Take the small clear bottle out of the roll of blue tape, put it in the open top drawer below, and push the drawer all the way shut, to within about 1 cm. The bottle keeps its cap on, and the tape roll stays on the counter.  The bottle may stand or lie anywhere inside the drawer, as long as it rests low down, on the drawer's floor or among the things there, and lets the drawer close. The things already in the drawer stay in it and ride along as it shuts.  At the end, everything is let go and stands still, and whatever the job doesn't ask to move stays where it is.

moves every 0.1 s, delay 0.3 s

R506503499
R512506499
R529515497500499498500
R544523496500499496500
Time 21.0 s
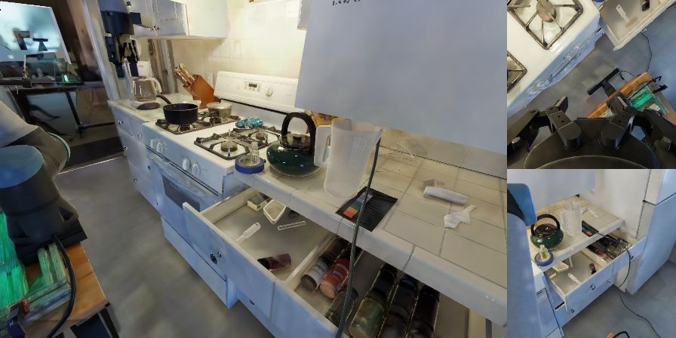C530 R409523422497600499508499400085

R563533494501499494500
R577541493501498492500
R587546492501498490478
R592549491501498489478
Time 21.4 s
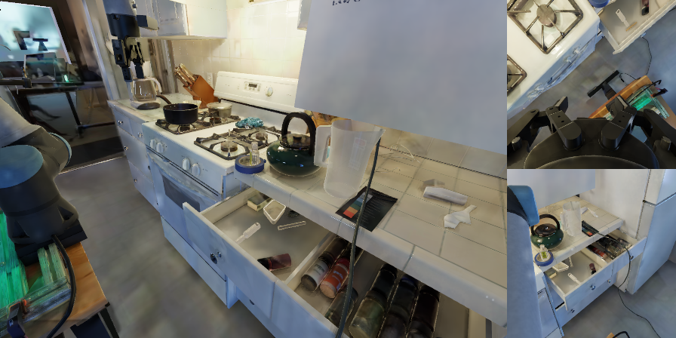C530 R415525422499600499508499400085

R595550490502497488478
R596551490502497487490
R596552490502497487489
R596552490502497487500
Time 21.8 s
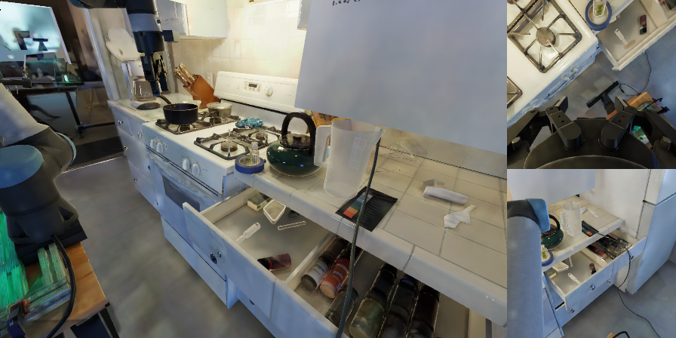C530 R435534421507600500510500400080

R596552490502497487500
R596552490501497488500
R590549490501498490500
R584547491501498492500
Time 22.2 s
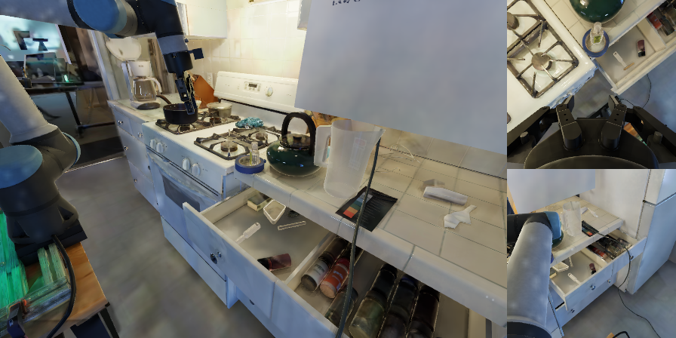C530 R458546419519598503512500401063

R567538493501499494500
R552530494501499496500
R534520496
R520512497
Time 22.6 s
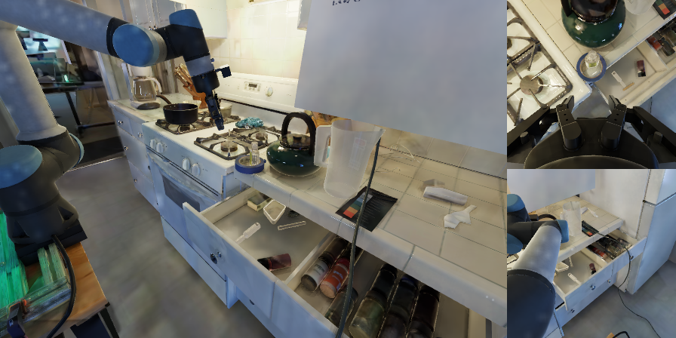C530 R480557417528596504514500401063

R511507498
R505504499
R502503499
R501502499
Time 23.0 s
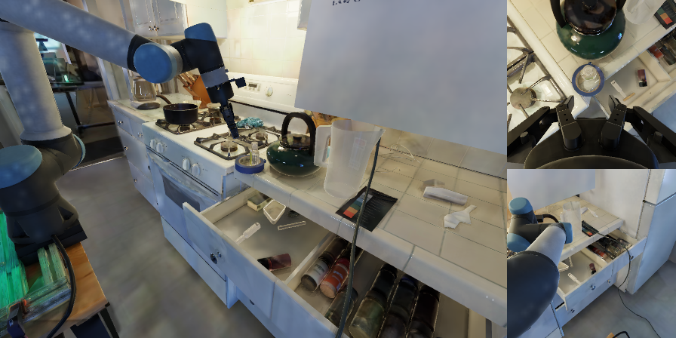C530 R490562416530595505515500401063

hold
hold
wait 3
R504505502500499500500
R509510504500497500500
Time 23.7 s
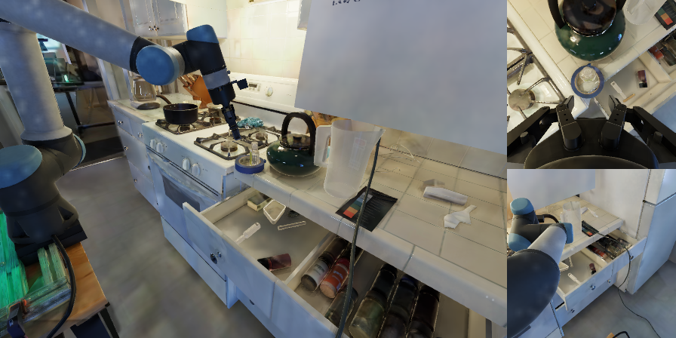C530 R491563415530595505515500401063

R519521507500492500500
R529531510500487500500
R535540512500486500500
R539547513500486499500
R535547512500490499500
R530546510500494499500
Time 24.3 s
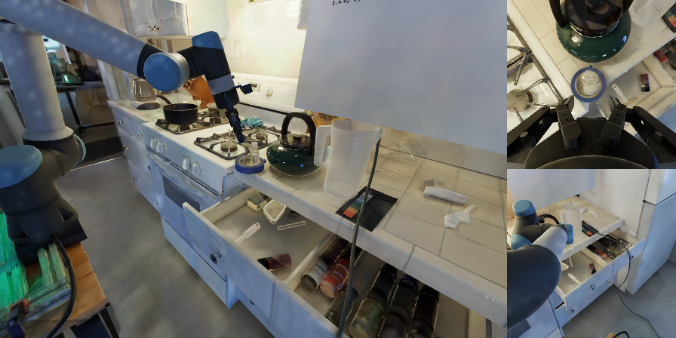C530 R495568417530595507520500402063

R523538508500497500500
R517531506
R511521505
R506512504
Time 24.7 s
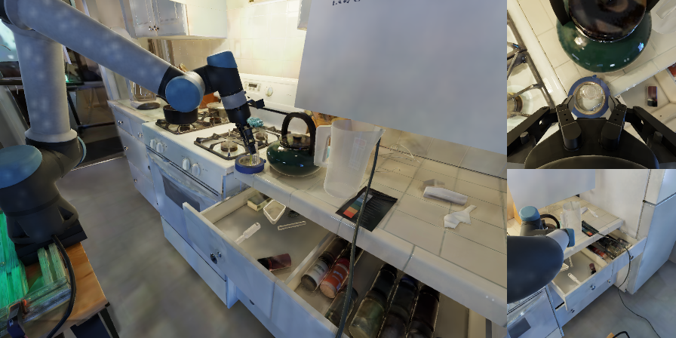C530 R503578419530595509529500404063

R503506503
R501503503
R501501503
R500500503
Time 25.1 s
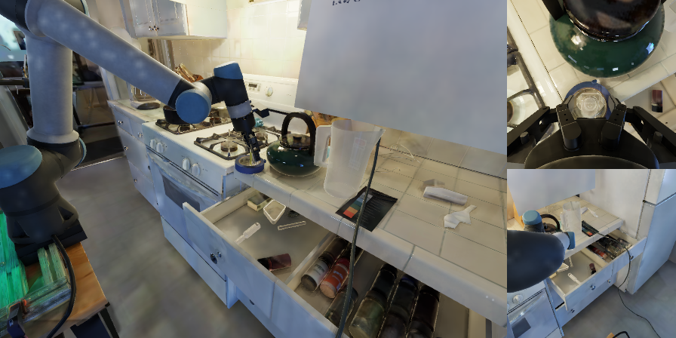C530 R507585420529595510530500405063

R500500502
hold
hold
hold
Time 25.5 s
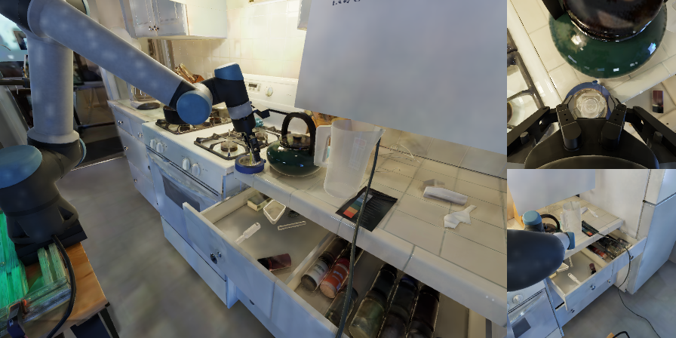C530 R507585420529595510530500405063

hold
R500500500500500500460
R500500500500500500460
R500499500500500500460
hold
R500499500500500500460
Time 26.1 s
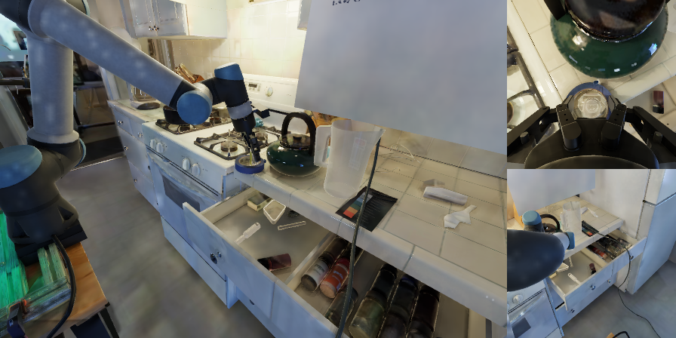C530 R507585421529595510530500405063

R500499500500500500460
R500493500500500500460
R500487500500500500460
R499471499
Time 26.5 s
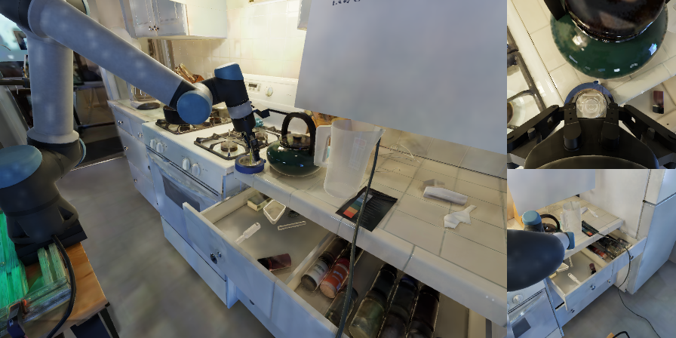C530 R507585421529595510530500405043

R499458498
R495453488500499499490
R491453478500497499490
R482463457500492499490
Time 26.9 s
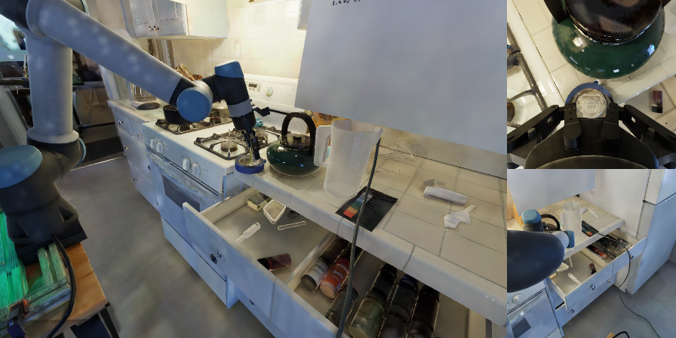C530 R507583421529595510530500405043

R475473440500487500490
R468488426500482500490
R464501417500478500490
R465521421500476500490
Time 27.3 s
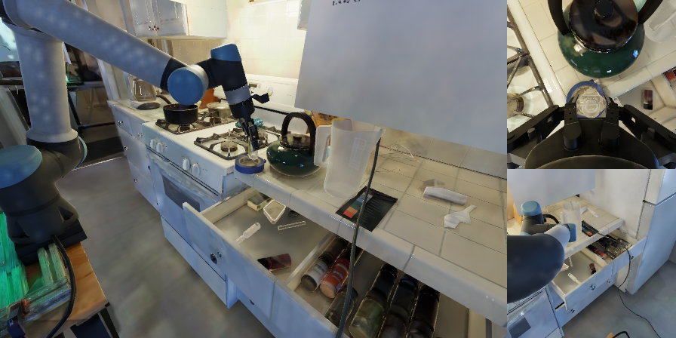C530 R505572416529595510533500406043

R467536427500474500490
R472558442500474500490
R478575454500474500490
R484588469500478499490
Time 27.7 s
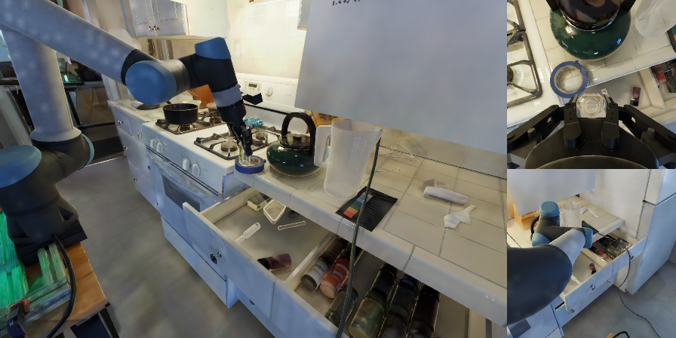C530 R498572398527595515548500412043

R489598480500482500490
R493597489500488500490
R495593494500493500490
R496576497500496500490
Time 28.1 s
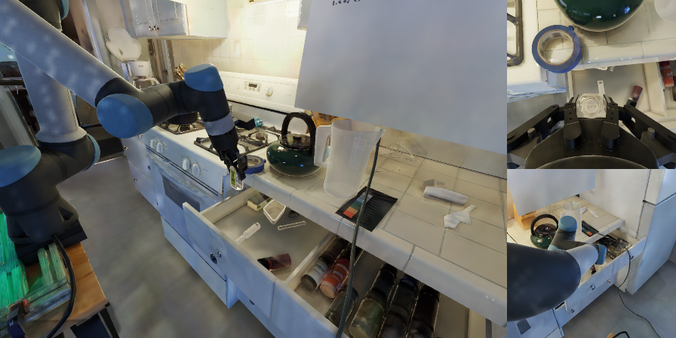C530 R493585387524595520564500423043

R496559498
R497539499
R497524499
R498514499
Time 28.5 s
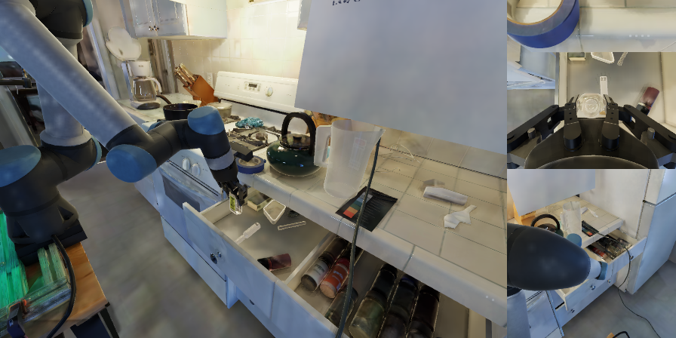C530 R492609384522595522571500430043

R498508499
R498505499
R498503499
R498502499
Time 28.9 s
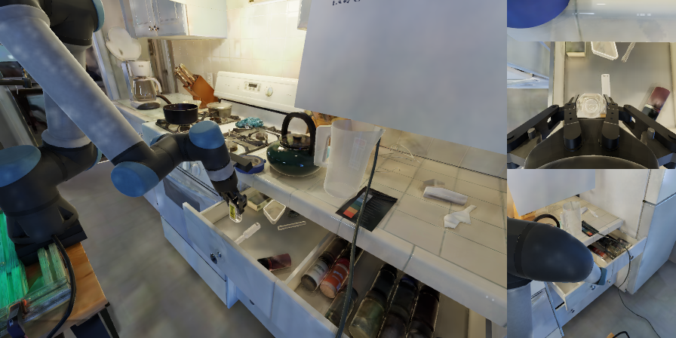C530 R491616384522595522572500430043

R498501499
hold
hold
hold
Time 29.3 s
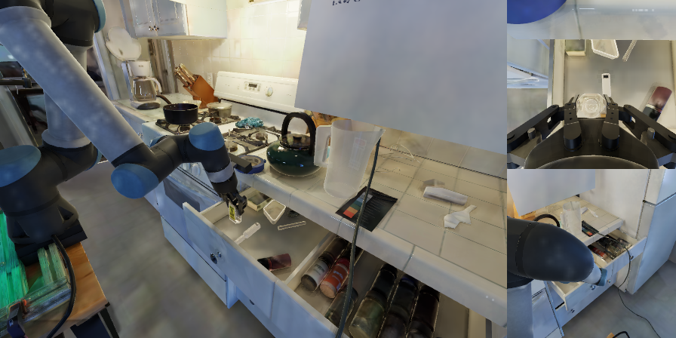C530 R491617384522595522572500430043

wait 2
R501504500
R501510500
R501522500
R500533500
R500535500
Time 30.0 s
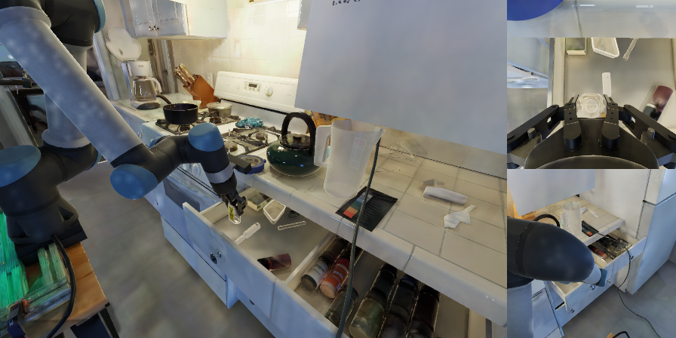C530 R491617384522595522572500430043

R500534500
R500527500
R500522500
R500515500
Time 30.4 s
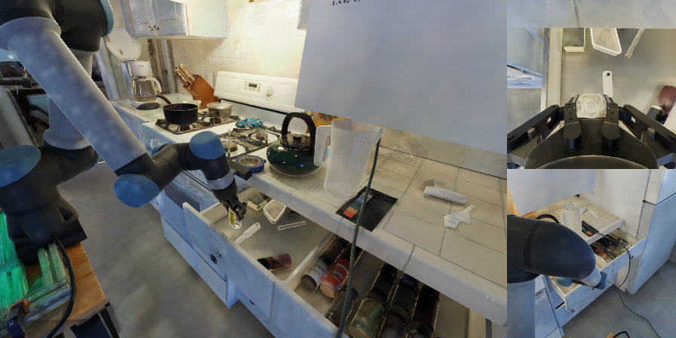C530 R491623384522595522572500430043

R500510500
R499506500500500500520
R499504500500500500520
R499503500500500500520
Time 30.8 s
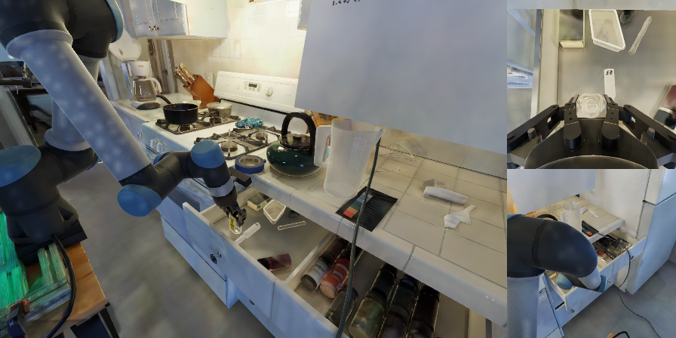C530 R491629384522595522572500430043

R500501500500500500520
R500500500500500500519
hold
hold
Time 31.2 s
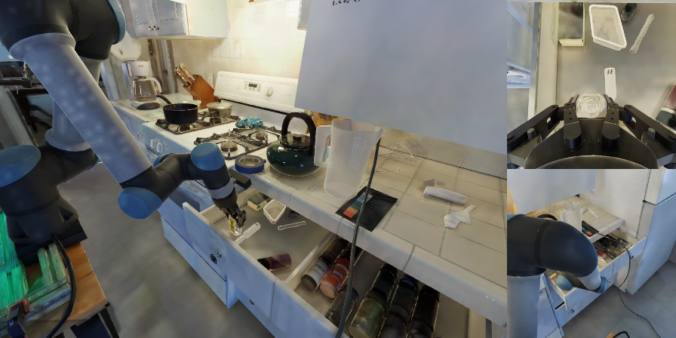C530 R491630384522595522572500430052

hold
R500493500
R499486499
R497466497
R496448495
R492433492
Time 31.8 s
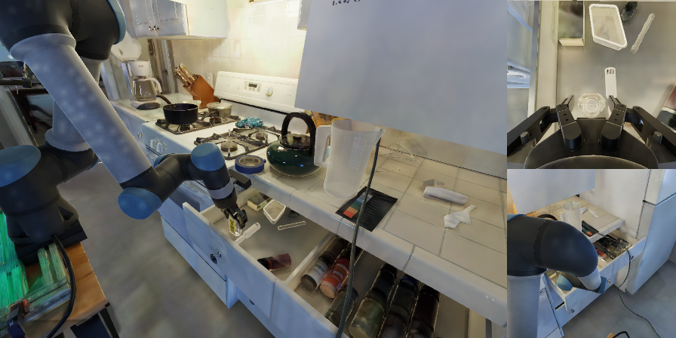C530 R491630384522595522572500430063

R489423489
R481429480502500498500
R474438472503500497500
R460456458508500492460
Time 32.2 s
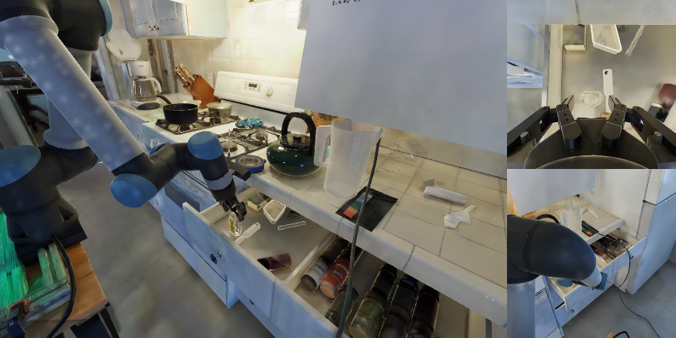C530 R490620383521595522572500430063

R449471447512500488460
R441484440517500483460
R437492436520500480490
R443505443519501480460
